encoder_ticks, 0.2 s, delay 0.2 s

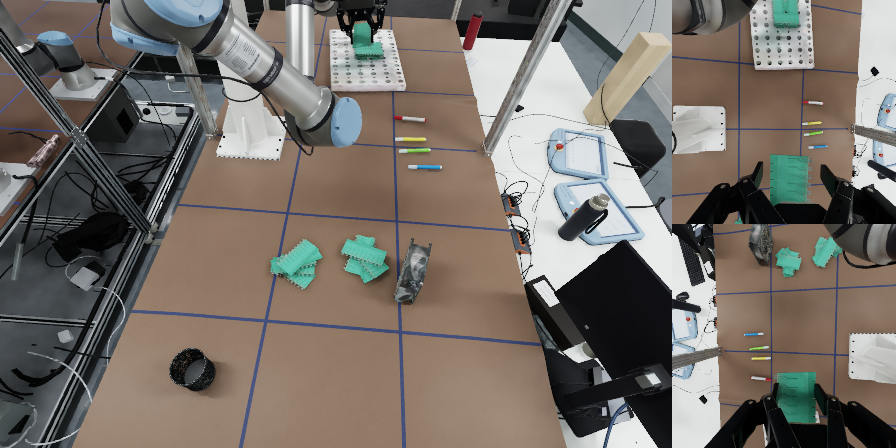R joints 43 -23 116 -141 114 148, 431 -57 462, 12 5 -99, -99 2 -12, 59. L joints -44 -159 -114 -41 -115 -151, 433 41 472, 13 -5 -99, 99 -1 13, 88. Camera 419 -1140 1004, -3 57 -82, 100 7 1
2541,1783,3368,446,3347,3737,59,1547,234,752,1586,741,325,88

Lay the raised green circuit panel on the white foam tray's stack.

2540,1786,3366,447,3346,3738,26,1548,231,754,1586,741,324,87
